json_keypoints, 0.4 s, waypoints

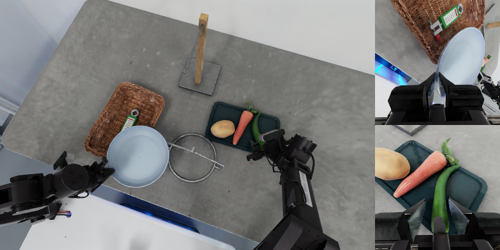R 451 -313 21, 50 42 -75, 62 -78 -2, 47. L 178 119 117, 45 -33 -83, 67 -49 55, 6. Camera 190 -126 805, 29 9 -95, 31 -95 0
{"right": {"points": [390.4, -363.6, 111.5, 429.9, -287.0, 21.6, 471.7, -339.4, 20.3]}, "left": {"points": [124.5, 157.8, 216.4, 186.7, 112.3, 123.6, 169.6, 124.9, 109.4]}}

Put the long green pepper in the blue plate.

{"right": {"points": [393.4, -362.3, 109.3, 447.5, -303.4, 19.1, 462.7, -322.8, 18.8]}, "left": {"points": [77.1, 64.7, 200.0, 139.3, 23.9, 105.3, 125.5, 33.3, 94.3]}}
